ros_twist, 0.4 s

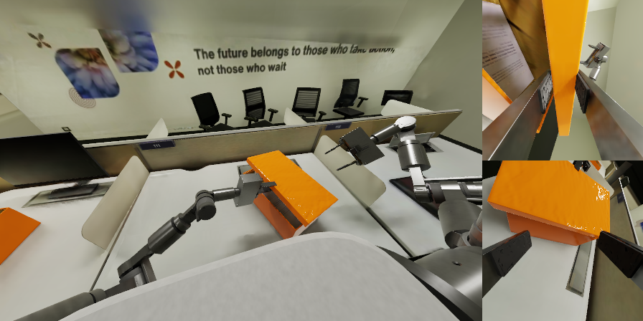R 448 -605 298, 12 79 -61, 81 28 52, 92. L 414 -254 250, 8 -97 -22, -3 -23 97, 27. Base. Head -14 40. Camera 58 -17 756, 74 -19 -65, -26 -96 -2

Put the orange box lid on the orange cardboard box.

right_twist: {linear: {x: 0.000, y: 0.000, z: 0.000}, angular: {x: 0.00, y: 0.00, z: 0.00}}
right_gripper: {position: 0.093}
left_twist: {linear: {x: 0.010, y: 0.026, z: -0.033}, angular: {x: -0.01, y: 0.02, z: 0.00}}
left_gripper: {position: 0.000}
cmd_vel: {linear: {x: 0.000, y: 0.000}, angular: {z: 0.000}}
head: {pan: 0.00, tilt: 0.00}
